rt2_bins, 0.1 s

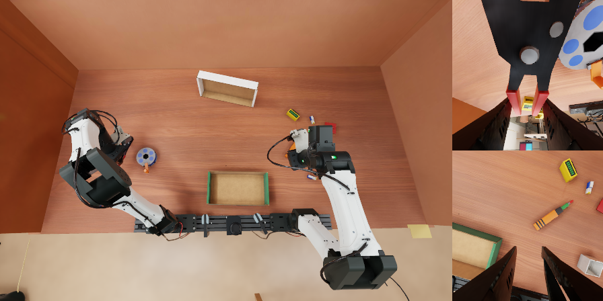R 242 -232 150, 34 9 -94, 28 -96 1, 39. L 254 483 76, -26 13 -96, -41 -91 -1, 45. Camera 39 25 878, 30 0 -95, -1 -100 0

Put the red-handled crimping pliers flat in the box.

0 129 129 126 129 128 130 148 129 123 129 128 125 133 255
